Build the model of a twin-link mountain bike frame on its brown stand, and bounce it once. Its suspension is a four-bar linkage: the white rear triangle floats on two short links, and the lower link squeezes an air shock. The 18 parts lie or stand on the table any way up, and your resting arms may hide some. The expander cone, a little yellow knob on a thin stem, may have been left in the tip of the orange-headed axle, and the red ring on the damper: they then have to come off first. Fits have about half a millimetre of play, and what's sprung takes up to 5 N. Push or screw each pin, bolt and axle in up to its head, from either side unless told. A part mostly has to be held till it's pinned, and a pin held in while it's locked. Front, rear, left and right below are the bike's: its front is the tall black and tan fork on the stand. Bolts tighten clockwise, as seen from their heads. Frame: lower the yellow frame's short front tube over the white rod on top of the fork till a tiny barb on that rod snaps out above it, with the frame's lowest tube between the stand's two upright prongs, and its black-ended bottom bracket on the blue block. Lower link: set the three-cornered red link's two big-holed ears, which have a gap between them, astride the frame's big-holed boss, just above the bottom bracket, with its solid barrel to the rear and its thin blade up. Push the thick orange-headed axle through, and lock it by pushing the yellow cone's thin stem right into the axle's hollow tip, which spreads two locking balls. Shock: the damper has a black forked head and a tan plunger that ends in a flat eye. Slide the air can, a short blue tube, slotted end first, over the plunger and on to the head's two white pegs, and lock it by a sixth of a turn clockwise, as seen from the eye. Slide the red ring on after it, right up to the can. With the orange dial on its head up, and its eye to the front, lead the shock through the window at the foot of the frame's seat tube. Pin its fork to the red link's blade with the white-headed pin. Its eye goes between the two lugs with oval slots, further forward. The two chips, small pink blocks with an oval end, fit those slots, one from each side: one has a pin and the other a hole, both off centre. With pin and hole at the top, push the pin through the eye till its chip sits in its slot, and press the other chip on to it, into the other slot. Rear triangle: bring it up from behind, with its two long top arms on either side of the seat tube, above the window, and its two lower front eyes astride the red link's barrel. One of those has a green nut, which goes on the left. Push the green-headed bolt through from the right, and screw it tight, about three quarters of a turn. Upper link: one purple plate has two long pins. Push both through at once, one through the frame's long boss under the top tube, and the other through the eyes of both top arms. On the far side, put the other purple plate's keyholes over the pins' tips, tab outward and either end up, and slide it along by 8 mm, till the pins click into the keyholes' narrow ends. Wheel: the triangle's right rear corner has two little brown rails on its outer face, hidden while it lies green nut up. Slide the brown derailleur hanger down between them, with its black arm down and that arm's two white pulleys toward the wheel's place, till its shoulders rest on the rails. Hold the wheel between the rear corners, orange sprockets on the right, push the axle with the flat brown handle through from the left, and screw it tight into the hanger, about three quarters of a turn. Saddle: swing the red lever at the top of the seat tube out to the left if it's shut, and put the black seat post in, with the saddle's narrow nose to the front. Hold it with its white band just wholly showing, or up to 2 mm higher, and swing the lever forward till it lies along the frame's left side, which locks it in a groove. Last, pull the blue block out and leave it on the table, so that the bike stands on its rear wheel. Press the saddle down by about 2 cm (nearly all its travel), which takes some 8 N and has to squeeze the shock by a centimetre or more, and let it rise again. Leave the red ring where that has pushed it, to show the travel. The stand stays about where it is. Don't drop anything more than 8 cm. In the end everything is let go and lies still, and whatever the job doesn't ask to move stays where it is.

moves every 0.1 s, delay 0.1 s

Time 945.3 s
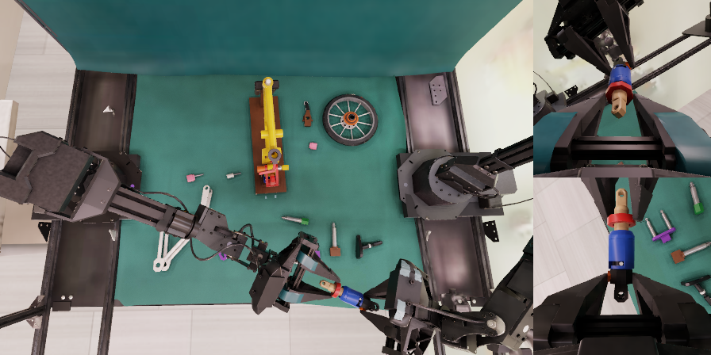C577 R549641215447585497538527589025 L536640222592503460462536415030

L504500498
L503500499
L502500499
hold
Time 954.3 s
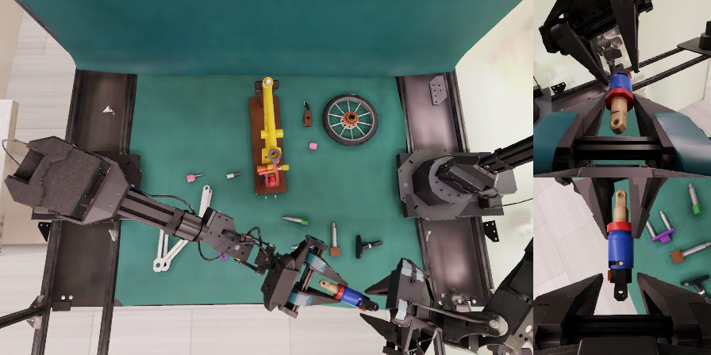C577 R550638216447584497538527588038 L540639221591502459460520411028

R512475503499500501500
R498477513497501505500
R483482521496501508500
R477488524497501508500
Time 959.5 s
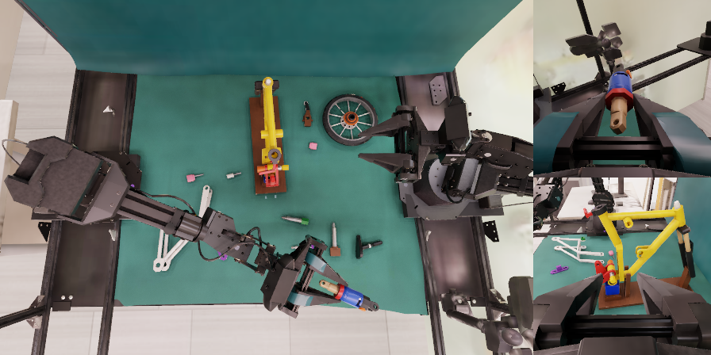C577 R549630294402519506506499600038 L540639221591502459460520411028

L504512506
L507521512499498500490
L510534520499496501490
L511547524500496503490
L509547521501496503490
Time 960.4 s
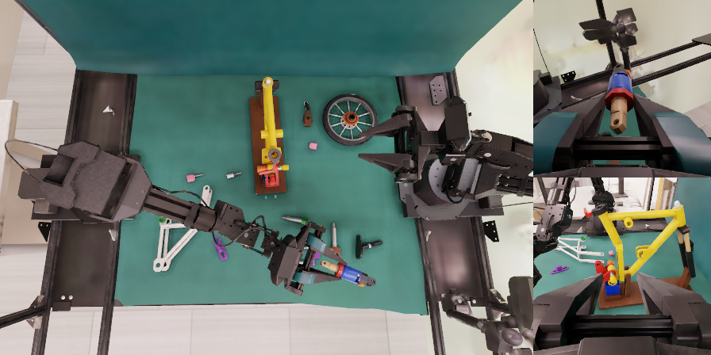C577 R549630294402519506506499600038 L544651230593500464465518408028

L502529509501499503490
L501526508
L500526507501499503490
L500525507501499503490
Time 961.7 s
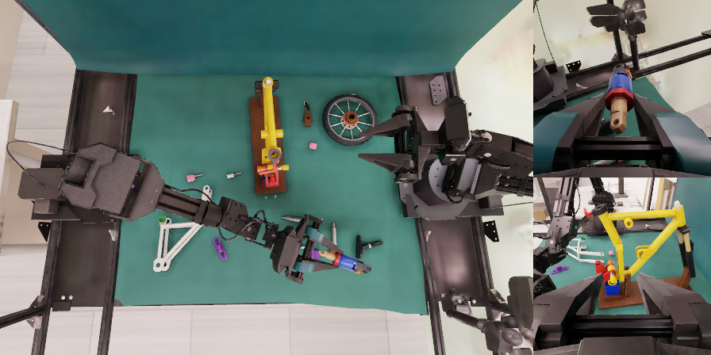C577 R549630294402519506506499600038 L545659235594500467468517407028

L499513502
L500508502
L500505502
hold
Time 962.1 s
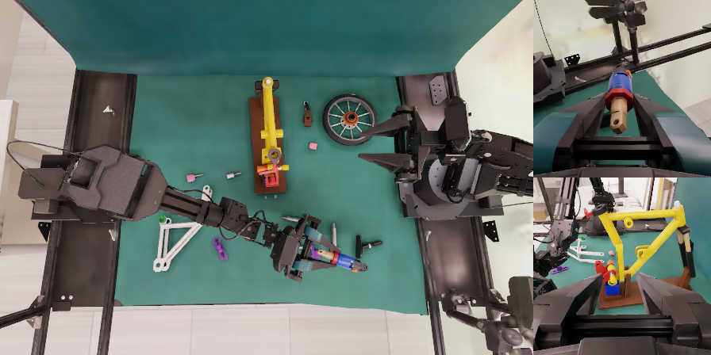C577 R549630294402519506506499600038 L544663235595502467468517407028

hold
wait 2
R488494499497501498507
R476487498495503496507
R466480490494503496500
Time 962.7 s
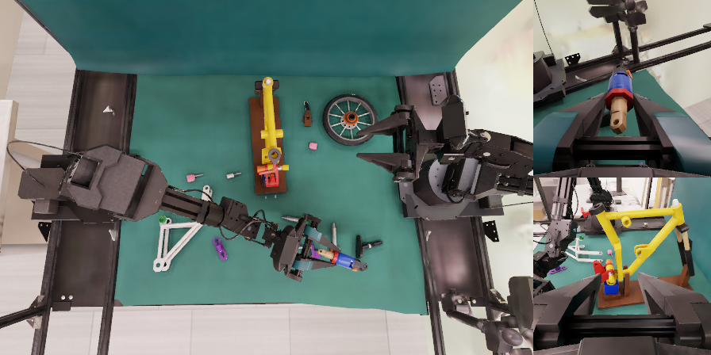C577 R547630295403521507508501600042 L544663236595502468468517407028

R463479484493503495500
R466482484493503495500
R469485479494503495500
R470487475494503494500
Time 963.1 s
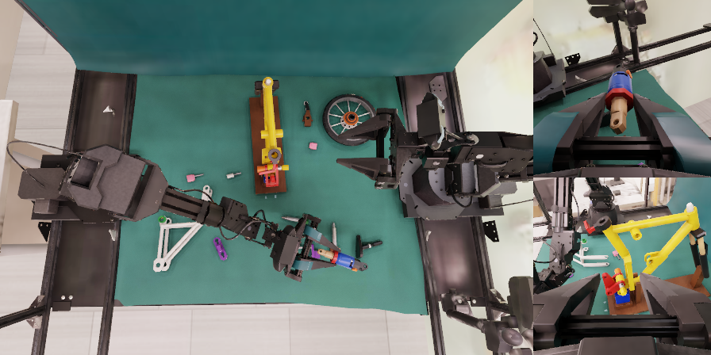C577 R534625290405530510513509599044 L544663236595502468468517407028

R471488469495502494500
R476490466495501493500
R479492463496502493500
R482493462497501493500
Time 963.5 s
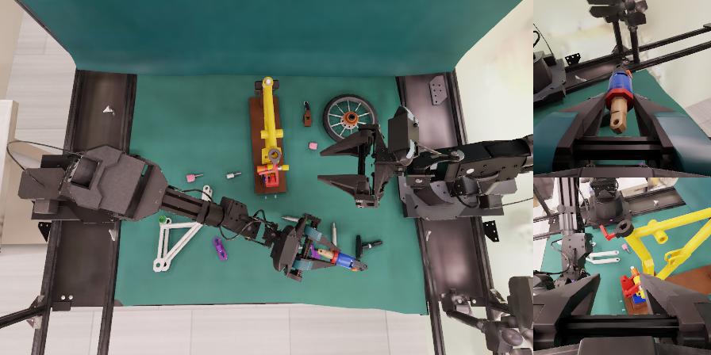C577 R526625280409540510517514598044 L544663236595502468468517407028

R487495459498501493500
R491495459498501494500
R493495459498500494500
R498499460498500493500
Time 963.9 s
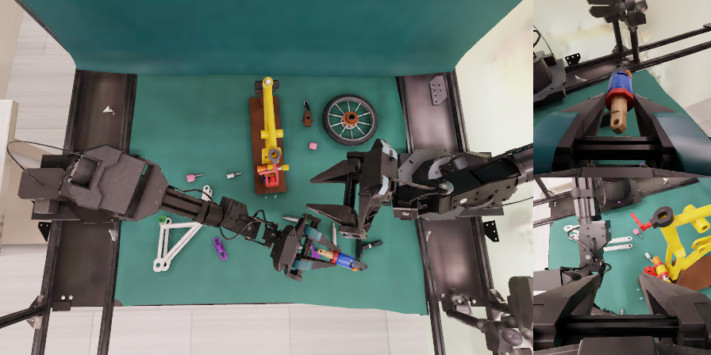C577 R521628265416553510520514597044 L544663236595502468468517407028

R503502461499501492500
R506503463500501493500
R512507466500502492500
R516511470501503491500
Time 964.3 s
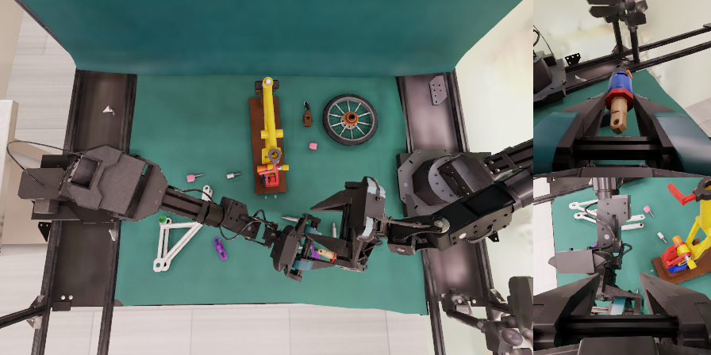C577 R523633254423563512523511597044 L544663236595502468468517407028

R518513474501503491500
R521513475502503491500
R524511476502503491500
R525511476503502491500
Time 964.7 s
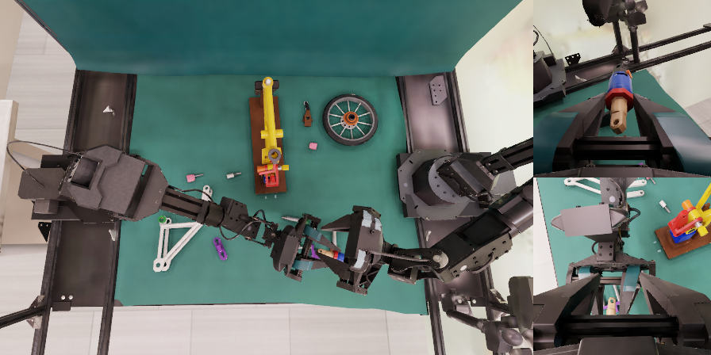C577 R530642245434573517529504596044 L544663236595502468468517407028

R527509477504502491500
R529509478504503491500
R529508479504502491500
R527505481504502493500
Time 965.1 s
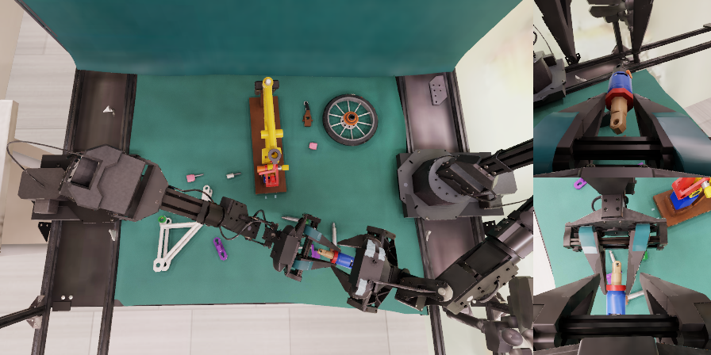C577 R540649237447581524531493595044 L544663236595502468468517407028

R524502485504502495500
R520499487504501496500
R516497490503501497500
R511496492
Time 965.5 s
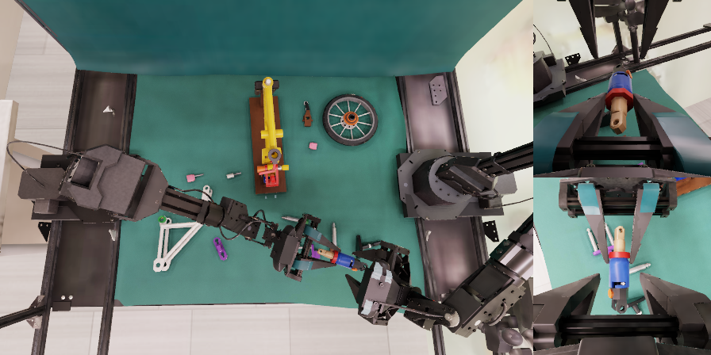C577 R549654233456584531532483593044 L544663236595502468468517407028

R509494493500500501500
R508493494500500501500
R507493495500500501500
R506492495500500501500
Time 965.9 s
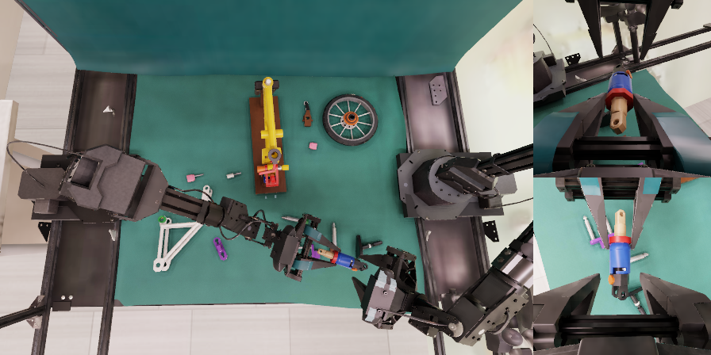C577 R553656231459585534532478592044 L544663236595502468468517407028

R506492495500500501500
R507492494500500501500
R505492495
R501491496
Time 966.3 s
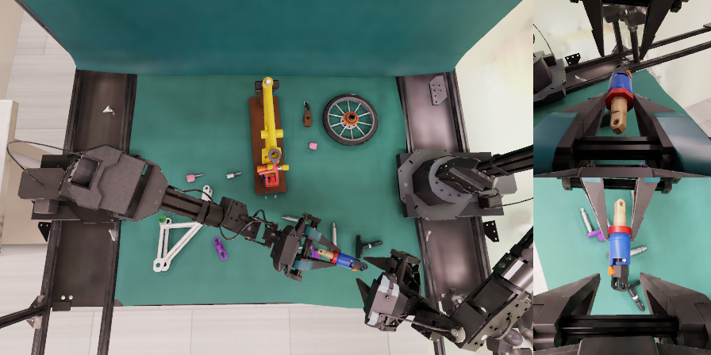C577 R555656230462585536531476592044 L544663236595502468468517407028

R499490497
R499490498498500503500
R499489498498500503500
R499489498498500503500
R498490498498500503500
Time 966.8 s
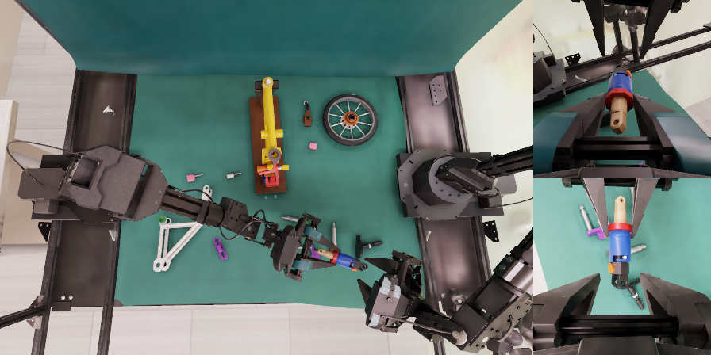C577 R555656230461585536532476592044 L544663236595502468468517407028

R499493499
R499496500
R500498500
hold
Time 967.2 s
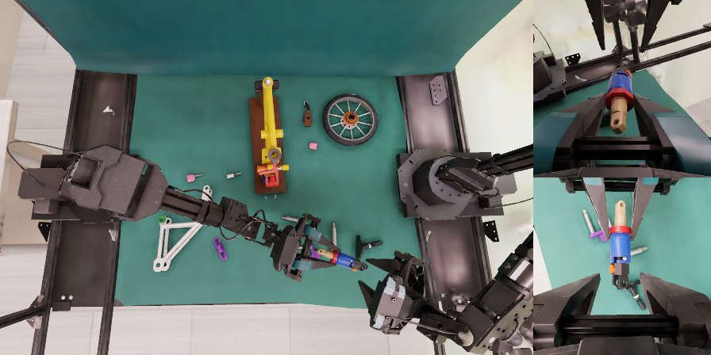C577 R555654230460585535532477592044 L544663236595502468468517407028

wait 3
R497505502
R495509504
R494513506501501501500
R493516509
R493518511
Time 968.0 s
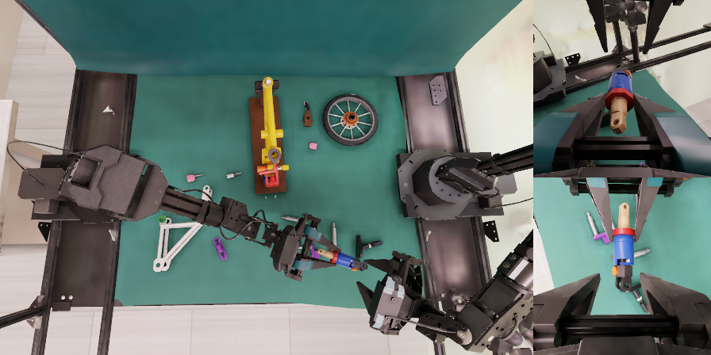C577 R554655229458584533532479592044 L544663236595502468468517407028

R494517511
R495515510
R496514509
R496514509
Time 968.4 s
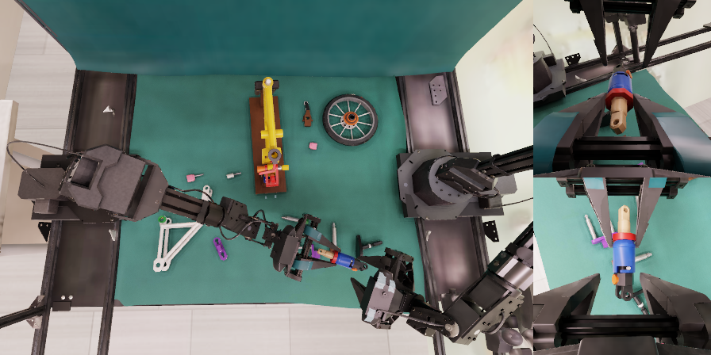C577 R552659231457584534532479592044 L544663236595502468468517407028

R497513509
R497512509
R497511509
R498510508
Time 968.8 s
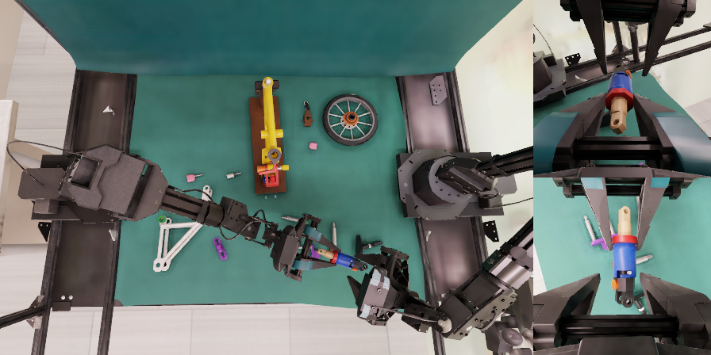C577 R551661231457584534532479592044 L544663236595502468468517407028

R499509507
R500507506
R500507507
R500507507
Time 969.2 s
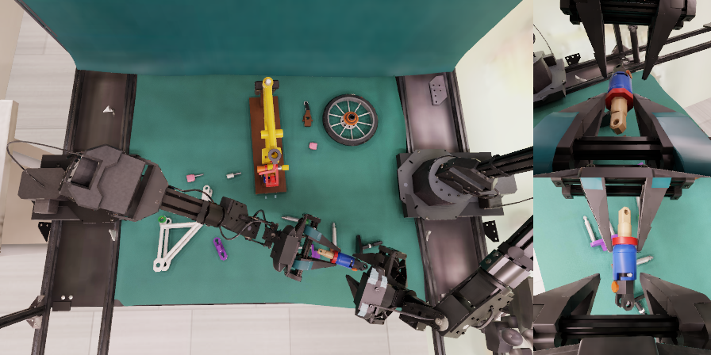C577 R551662232458584534532479592044 L544663236595502468468517407028

R500505505
R500503503
hold
hold
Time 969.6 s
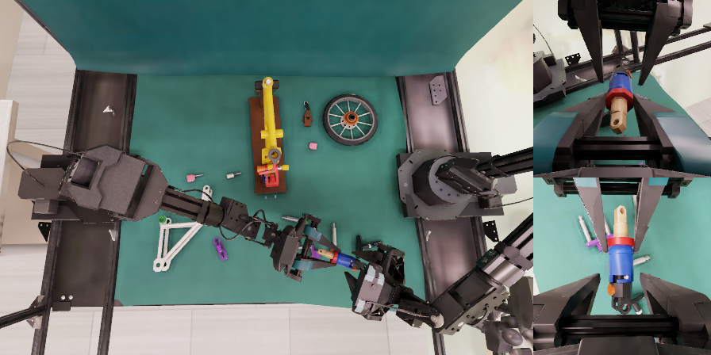C577 R551663233459584535533478592044 L544663236595502468468517407028

hold
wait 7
R500500500500500500460
R500500499500499500460
R500500499500499500470
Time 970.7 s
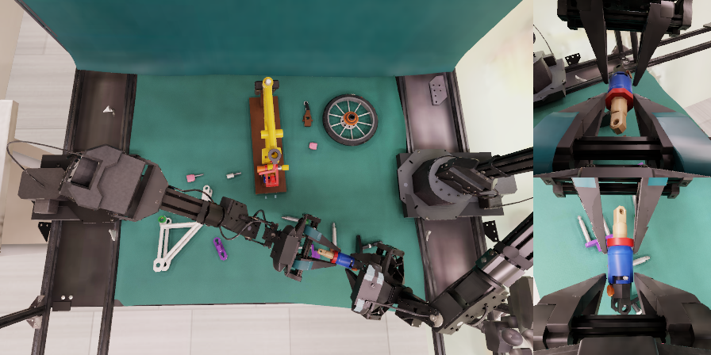C577 R550663233459584535533478592029 L544663236595502468468517407028

R500500499500500500474
R500500499500500500474
R500500499500500500474
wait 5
L501499499
hold
L501500499
L502500499
L502500499
L503500498
L504499498
L503500498
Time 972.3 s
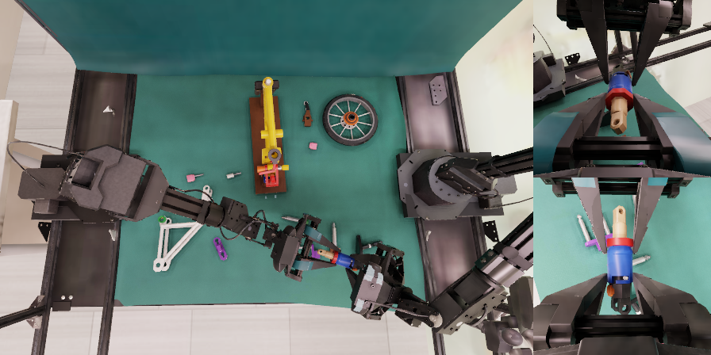C577 R551664233459584536533477592027 L545663235595503468468518407027

L503499498
R499498501 L502498499
R499498501 L502499498
R498498501 L502499499
R498498501 L500500500
R498498501 L500500500
R498498501
R498498501
R498498501 L501499501500500500514
R498498501 L500500501500500500514
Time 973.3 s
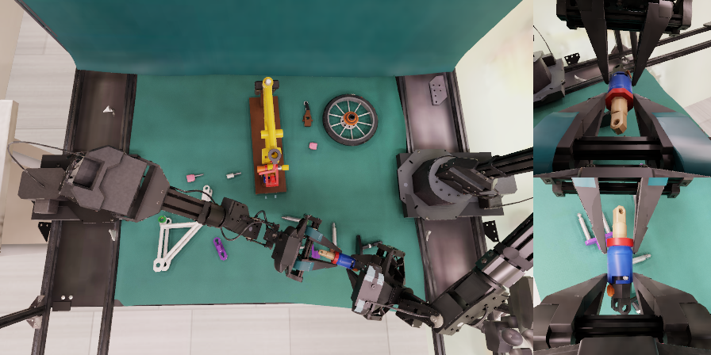C577 R551664233459584536533477592027 L545663235595503468468518407028

R498498501 L500500500500500500512
hold
R503500498 L497500502
R503500498 L493500503
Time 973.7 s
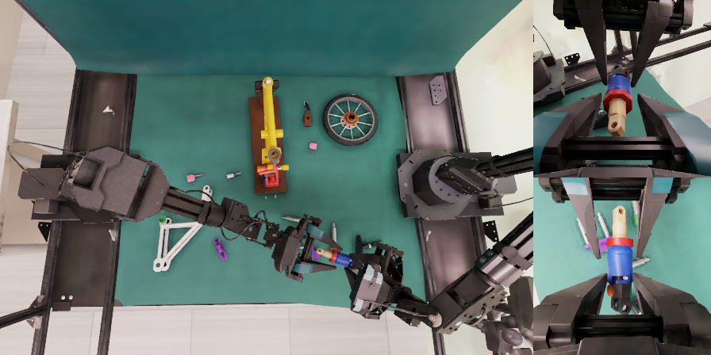C577 R550663234459584536533477591027 L545663235595502468468518407040

R503501499 L483501506
R502500499 L475499509
L481492507
L482490508
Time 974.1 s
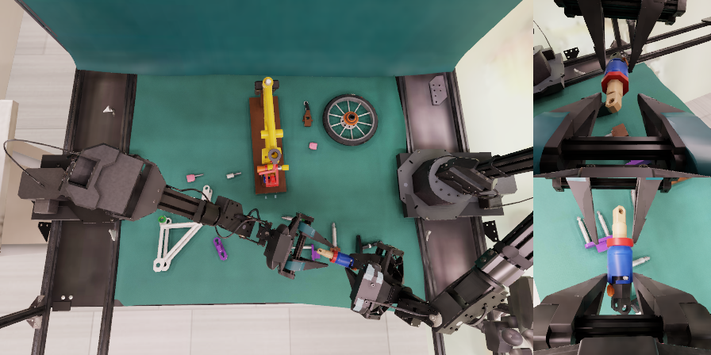C577 R550663234459584536534478591027 L540666237594504467467517407040

L482492508
L481492508
L487492506
L489492505
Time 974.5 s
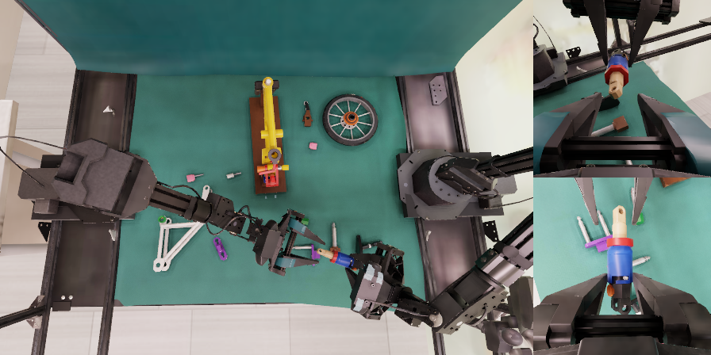C577 R550663234459584536534478591027 L535665238594503467467517407040

L489493505
L489493506
L489493506
L489495505
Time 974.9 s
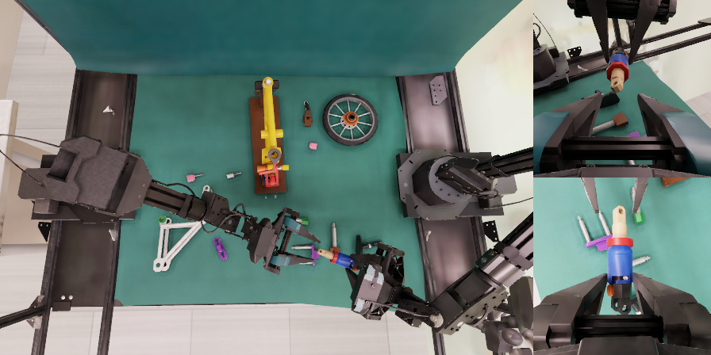C577 R550663233459584536533478592027 L532664240595503467467517407040

L489495504
L491495504
L493495503
L496495503
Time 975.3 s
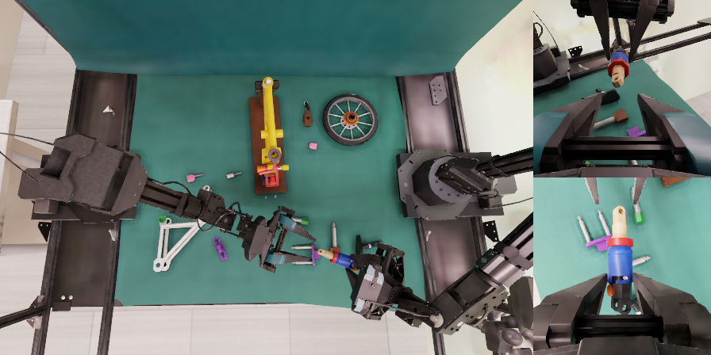C577 R550663233459584536533478592027 L529664240595503467467517407040

L497495502
L497495502
L497495502
L498497501
